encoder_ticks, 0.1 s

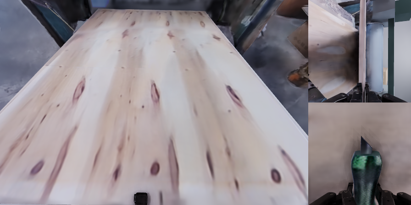R joints 99 -76 116 -142 -65 -63, 505 -2 106, 12 45 -88, -97 25 -1, 41. L joints 0 -111 96 -74 -22 0, 379 8 562, 93 0 -38, 38 0 93, 6. Camera 466 -11 866, 34 -1 -94, 1 -100 1
3171,1185,3373,429,1311,1327,41,2051,781,3140,1210,1796,2048,6

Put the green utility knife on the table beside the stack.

3171,1183,3371,434,1311,1327,1,2051,781,3140,1210,1796,2048,0
